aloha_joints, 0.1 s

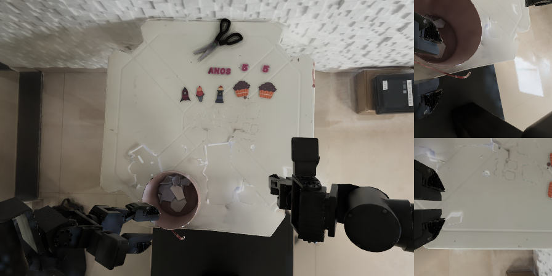R joints -109 -62 129 -147 -150 0 -69, 271 -159 94, 18 0 -98, 1 -100 0, 12. L joints -6 124 -32 -155 43 1 -31, 152 165 153, -14 -56 -81, -97 24 0, 35. Camera 315 -4 895, 7 6 -100, 2 -100 -5
[-0.098, 2.171, -0.564, -2.700, 0.747, 0.021, -0.545, 0.43, -1.903, -1.080, 2.245, -2.571, -2.617, -0.007, -1.212, 0.15]

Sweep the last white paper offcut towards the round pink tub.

[-0.249, 2.313, -0.650, -2.674, 0.806, -0.132, -0.639, 0.43, -1.903, -1.080, 2.245, -2.571, -2.617, -0.007, -1.212, 0.14]
